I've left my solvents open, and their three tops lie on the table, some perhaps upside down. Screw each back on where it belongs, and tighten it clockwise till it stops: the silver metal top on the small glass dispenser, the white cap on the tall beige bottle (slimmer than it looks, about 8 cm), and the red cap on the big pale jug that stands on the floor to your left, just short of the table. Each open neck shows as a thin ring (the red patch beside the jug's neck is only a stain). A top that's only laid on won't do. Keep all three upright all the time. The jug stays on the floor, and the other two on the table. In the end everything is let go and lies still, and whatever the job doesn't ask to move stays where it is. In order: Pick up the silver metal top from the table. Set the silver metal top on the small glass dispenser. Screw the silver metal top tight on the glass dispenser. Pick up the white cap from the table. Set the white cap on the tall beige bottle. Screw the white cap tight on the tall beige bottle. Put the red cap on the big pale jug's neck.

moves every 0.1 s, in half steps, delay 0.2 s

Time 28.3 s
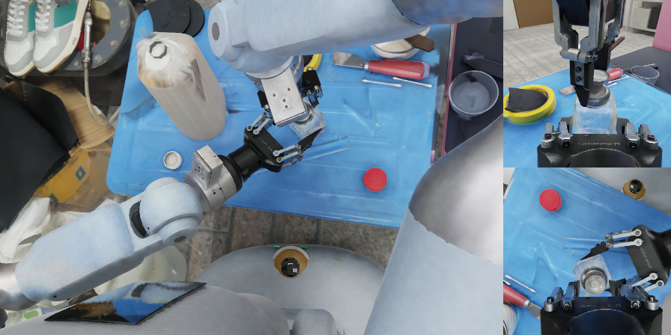C572 R473693305499600501405499470056e531553281 L475707306567547558565499424079e345659224

R502500504 L506494498
L506496496
L504496496
L504496498
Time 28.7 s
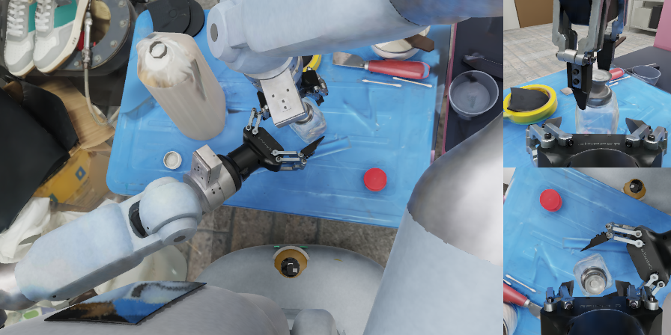C572 R473693305500600501405500470062e531553281 L475707306567547558566499425093e345659224

L504496498
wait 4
R500486500 L494496494
R500470500 L487492489
R494440492498506504500 L465480474
R487418489496512506500e534464464 L446470463
